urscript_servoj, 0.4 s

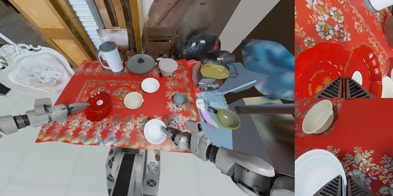R joints -65 -71 -3 -102 99 -65 6, 362 -237 95, 39 60 -70, 29 -80 -52, 7. L joints 63 60 0 -99 -144 38 49, 462 289 121, 61 -39 -69, 39 -61 69, 4. Base. Camera 283 -158 632, 46 7 -89, 9 -100 -3
servoj([-1.1313, -1.2473, -0.0476, -1.7867, 1.7331, -1.1258, 0.1044]) # right
rq_move(241) # right
servoj([1.1060, 1.0536, 0.0071, -1.7327, -2.5089, 0.6615, 0.8518]) # left
rq_move(247) # left
set_base([0.000, 0.000, 0.0000])

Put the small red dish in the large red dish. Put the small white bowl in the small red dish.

rq_move(239) # right
servoj([1.1719, 1.1358, -0.0267, -1.7415, -2.5432, 0.6708, 0.8050]) # left
rq_move(255) # left
set_base([0.000, 0.000, 0.0003])
